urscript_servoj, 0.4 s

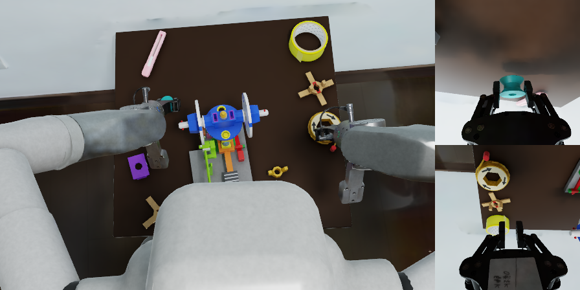R joints 89 63 -127 -120 -59 -13 47, 360 -226 193, 38 5 -92, -12 99 0, 15. L joints -66 25 124 -70 53 4 -24, 490 134 41, 49 -17 -85, 4 98 -17, 33. Camera 10 23 1291, 28 -1 -96, -3 -100 0
servoj([1.5584, 1.0956, -2.2211, -2.0998, -1.0320, -0.2247, 0.8131]) # right
rq_move(201) # right
servoj([-1.1441, 0.4425, 2.1570, -1.2292, 0.9337, 0.0654, -0.4230]) # left
rq_move(133) # left

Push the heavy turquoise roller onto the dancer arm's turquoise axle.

rq_move(203) # right
servoj([-1.0826, 0.6195, 2.0770, -1.4120, 0.8274, 0.1716, -0.3024]) # left
rq_move(183) # left
